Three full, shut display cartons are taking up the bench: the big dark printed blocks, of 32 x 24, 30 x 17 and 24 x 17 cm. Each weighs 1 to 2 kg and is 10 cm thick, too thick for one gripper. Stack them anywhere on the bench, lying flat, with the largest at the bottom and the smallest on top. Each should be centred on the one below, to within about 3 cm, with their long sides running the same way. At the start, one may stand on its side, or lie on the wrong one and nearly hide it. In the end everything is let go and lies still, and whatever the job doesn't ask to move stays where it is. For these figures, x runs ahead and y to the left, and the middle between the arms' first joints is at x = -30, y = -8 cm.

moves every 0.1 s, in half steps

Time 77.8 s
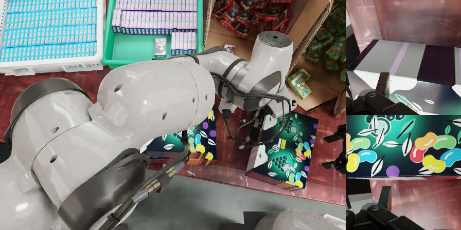C570 R612707290454589495536524590089e587570222 L564707308512595470535524591089e468590269

R502586503 L511584501498498494500
R507596502 L514590502498498494500
R510602503 L517594502497498492500
R512582503 L518572504498498494500
R513580500 L517568502498498494500
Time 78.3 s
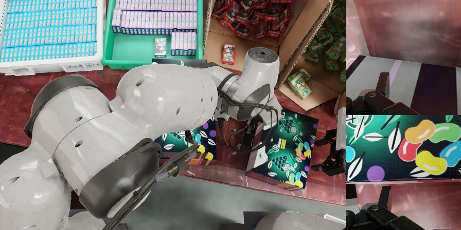C570 R611721290454589495537524590089e592570236 L564722308513594470534524591089e472595273

R514574502 L518562504498498494500
R505554509 L527544499498498494500
R497540512 L536530495496498495500
R489526516502494499500 L544516491496498495500
R486518518502494499500 L551508491498498494500
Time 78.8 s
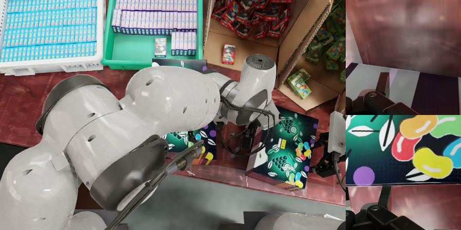C570 R610727290454588494536525590089e594572244 L565728307513594470535524591089e474598275

R481514518 L554506491
R474514518 L554508491
R459514522 L561510490498496497500
R445514520 L567512488496494498500
R446512519 L573512486496496498500
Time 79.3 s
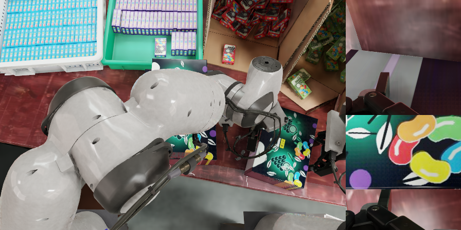C570 R609727291455589494536524590089e594572244 L569727306514594470535524590089e476599274

R445510517 L579512484
R447492516 L576492484
R448474515 L576472484499496496500
R448450515 L575446485499496493500
R448428515 L572422482499496493500
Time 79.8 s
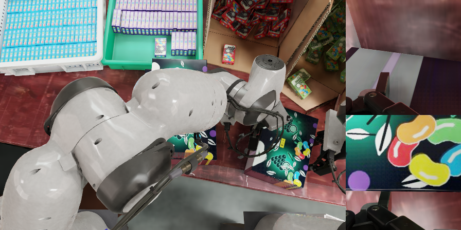C570 R609727292457590494536524590089e593571242 L569726306512594469535525590089e476599274

R439400517502496506500 L561392483498494494500
R428380518502494509500 L546368482498492494500
R412366520503492510500 L528354483499490493500
R399362523503490510500 L512350483498490491500
R407392517503492510500 L520382477498490491500
